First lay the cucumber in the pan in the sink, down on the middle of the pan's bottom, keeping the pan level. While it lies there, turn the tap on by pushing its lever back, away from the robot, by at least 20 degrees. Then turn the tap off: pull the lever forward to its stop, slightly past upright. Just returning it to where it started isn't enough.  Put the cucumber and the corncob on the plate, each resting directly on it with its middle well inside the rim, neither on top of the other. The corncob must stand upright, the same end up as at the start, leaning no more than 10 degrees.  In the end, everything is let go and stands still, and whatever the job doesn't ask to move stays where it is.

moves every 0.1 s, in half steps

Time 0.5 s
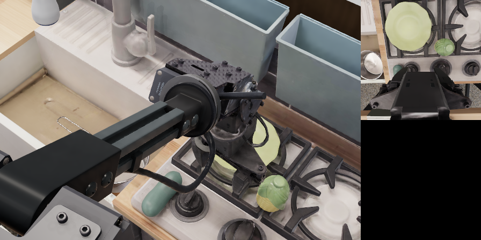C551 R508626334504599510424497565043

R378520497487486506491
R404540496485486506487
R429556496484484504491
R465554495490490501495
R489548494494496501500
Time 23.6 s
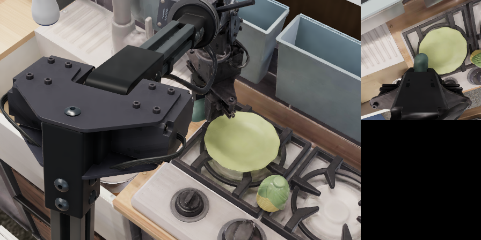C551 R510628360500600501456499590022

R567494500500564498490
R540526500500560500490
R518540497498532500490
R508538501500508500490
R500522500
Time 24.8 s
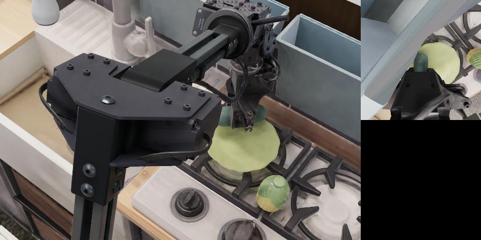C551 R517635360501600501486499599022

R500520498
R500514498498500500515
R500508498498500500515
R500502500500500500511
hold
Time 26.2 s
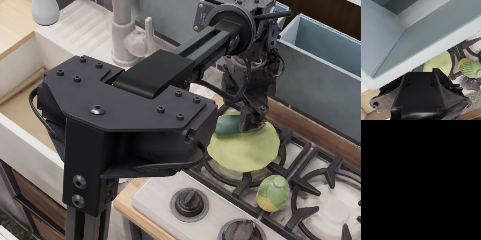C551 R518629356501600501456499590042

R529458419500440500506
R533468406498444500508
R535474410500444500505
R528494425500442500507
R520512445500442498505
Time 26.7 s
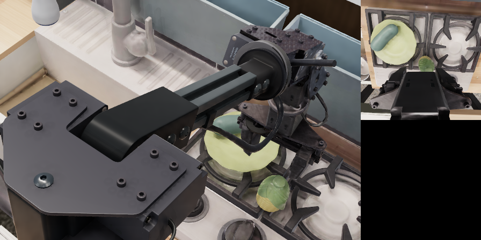C551 R525626336500600499414501551053

R510522472502460498500
R503524490502484500500
R502514498500492500500
R500504498
hold
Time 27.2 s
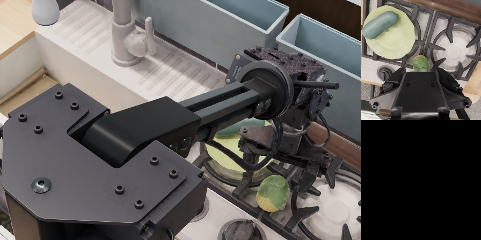C551 R526629334501600500408501539054

hold
R500512498500496500500
R500526500502492500500
R499534496500490502500
R499540494498492502500
R499534496498494502500
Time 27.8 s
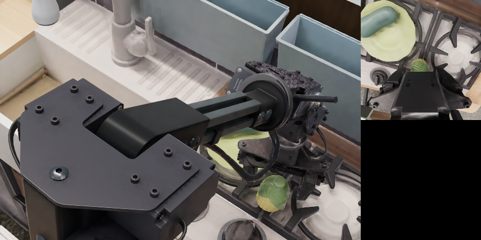C551 R526635334502600501405502532054

R498528498498494502500
R498516498500496500468
R498506498500500500468
R498502498498500502480
R498500500500500502490
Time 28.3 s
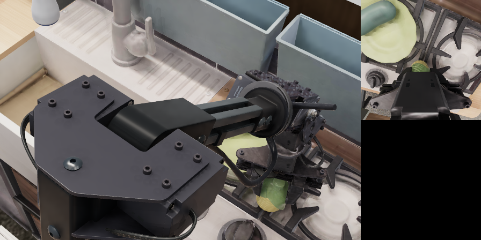C551 R526637334502600501405502530032

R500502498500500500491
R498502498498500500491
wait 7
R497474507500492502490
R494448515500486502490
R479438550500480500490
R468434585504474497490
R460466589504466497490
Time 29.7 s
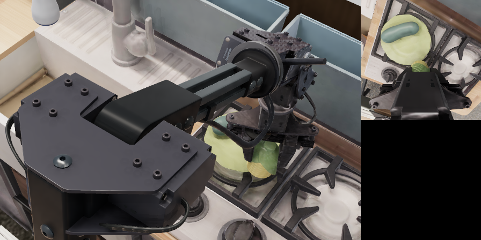C551 R522628343501600500401501517028

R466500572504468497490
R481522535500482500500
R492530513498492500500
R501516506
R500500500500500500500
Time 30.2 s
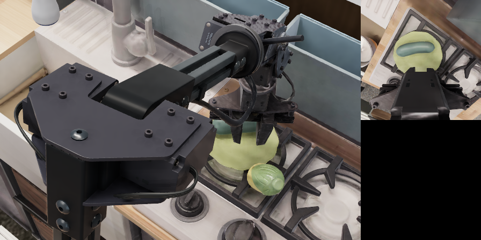C551 R519631349500600500400500507022

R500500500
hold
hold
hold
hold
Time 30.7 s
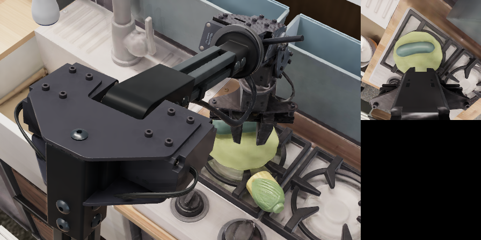C551 R519631349500600500400500507022

R505496491525490504506
R509492478548480509506
R518486457554480512509
R530474453558484510506
R527476450556486510508
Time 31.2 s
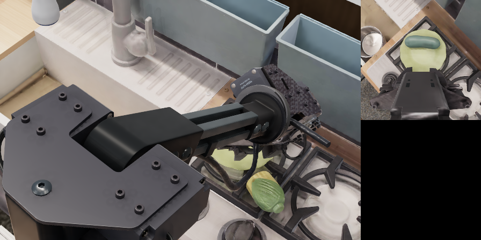C551 R520630343485591539402492481033

R529476447554486510505
R525482452554486512508
R520490457555484514506
R514502468555482516508
R511512478555482516506
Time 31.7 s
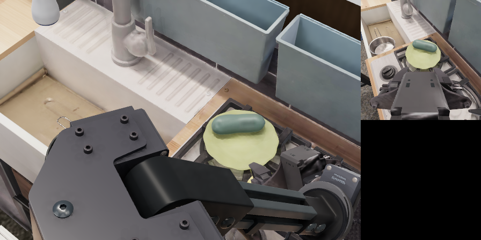C551 R524626335468559574409502459044

R506526487539488515505
R505528493522494511500
R502514498511498506500
R502504498
hold
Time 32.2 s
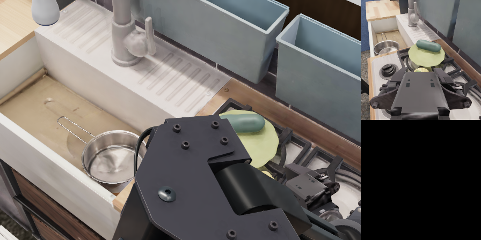C551 R524631334460547579411501454047

R504494499
R504496499
R504496499
R504496499
R504494499
R504496501
R504496501
R502496500
R502496500
R502496500
R503506504
R501518508
R499528506
R501528504
R502526502
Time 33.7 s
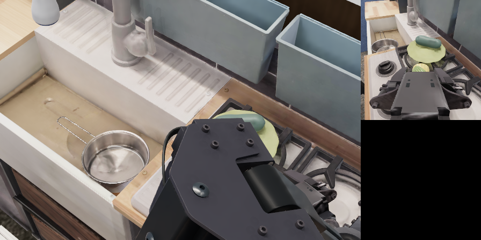C551 R524635334460545580411501455047

R502524502
R503514504502500500473
R500506502500500500473
R505500503500500498484
R503500504502500500488
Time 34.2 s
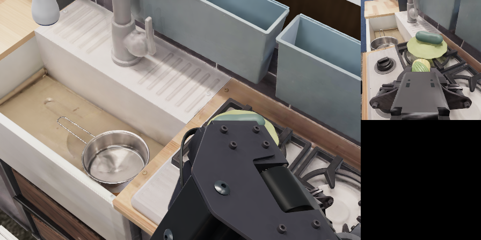C551 R524638334460545580411501455032

R505500503502500500489
R505500503502500498489
R505500503
R503498504
hold
R503500504
R502500502
R504498501
R502498502
R503500504
hold
R505500503
R502500502
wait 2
R503498504
R505500503
R502498502
R502478502
R502458502
R501458504476500489490
R501464506454502478490
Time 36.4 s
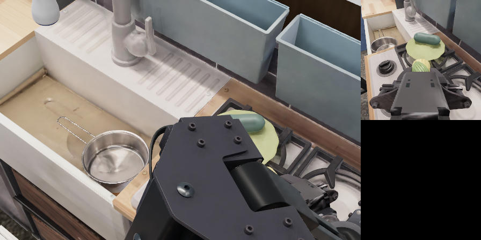C551 R524635334463555575409496458032

R495468519445502472490
R490470530443500470490
R484470541445498470490
R481472549445498470490
R478476558445496470490
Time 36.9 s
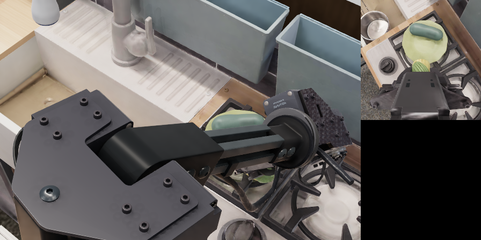C551 R522630340483593532406495465032

R476480560443496472490
R477488552444498474490
R476500542440498476490
R482512527438500479490
R488516518438500477490
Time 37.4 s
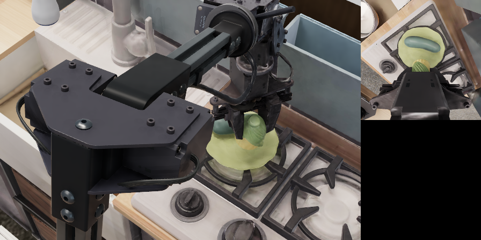C551 R519627349507598481405500469032

R494522511459500484490
R493526507478500491490
R498514498489502495490
hold
R500496500
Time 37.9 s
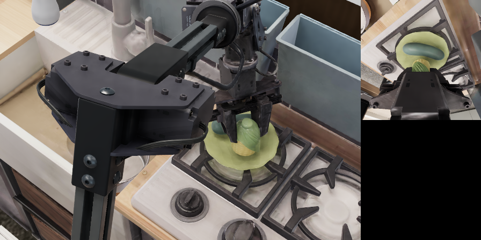C551 R518632350511594468405501468032

R500494500
R500496498
R500496498
R500496498
R500496500
hold
R502496498
R500496498
hold
R502496498
hold
R502496498
hold
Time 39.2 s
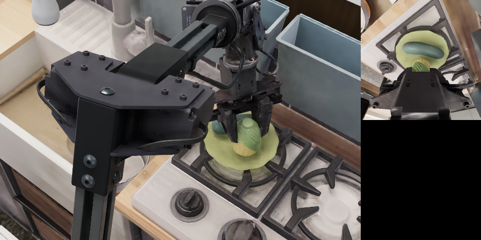C551 R518631350512594467405501469032

hold
hold
R499504504
R497512507
R499516504
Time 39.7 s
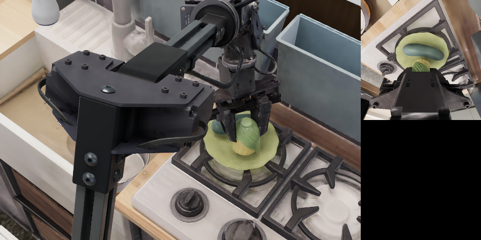C551 R518632351512593466405501469032

R498518502
R500512500500500502516
R500506500502498502516
R500506502502498500511
R502504502
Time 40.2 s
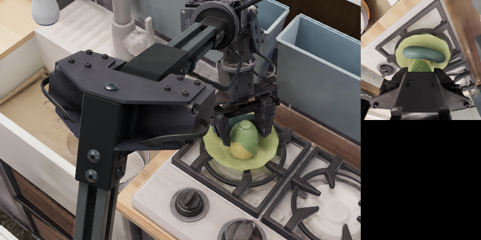C551 R518633351512593466405500469046

hold
R502504502
R500504502
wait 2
R501478504
R499454504
R496432499510500503509
R493422495519500507509
R493430491525500508506
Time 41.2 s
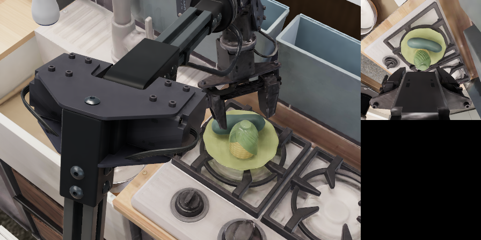C551 R517623351511595472405502468054

R492450489523500509500
R500474488513500506500
R505492495507502503500
hold
hold
hold
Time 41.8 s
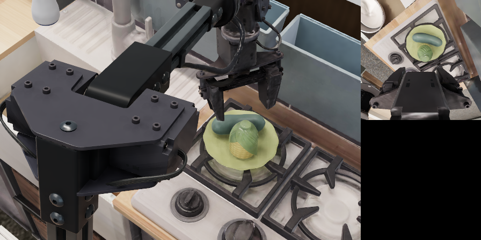C551 R516618349508597478405501468055

hold
hold
hold
hold
hold
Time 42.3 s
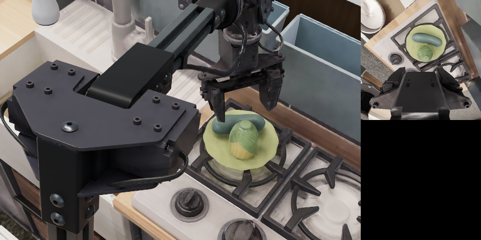C551 R516618349507598479405500469055

hold
hold
hold
hold
hold
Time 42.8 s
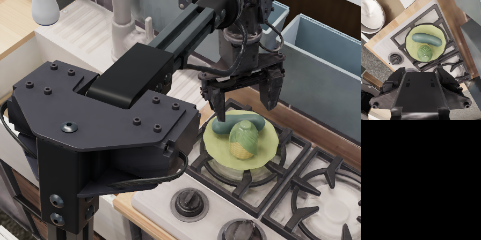C551 R516618349507598479405500469055

done
